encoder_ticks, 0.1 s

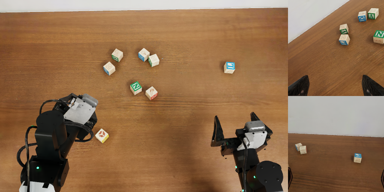R joints 4 1 1 -4 0 0, 244 -228 184, 99 7 -8, 7 -100 2, 100. L joints -9 52 21 3 5 28, 308 191 159, 86 -21 -46, -40 -83 -38, 67. Camera 18 45 888, 39 -4 -92, -3 -100 3
2088,2056,2061,2003,2052,2044,100,1950,2639,2288,2086,2103,2371,67

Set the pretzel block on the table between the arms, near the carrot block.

2088,2056,2061,2003,2052,2044,100,1939,2759,2395,2054,2100,2387,66
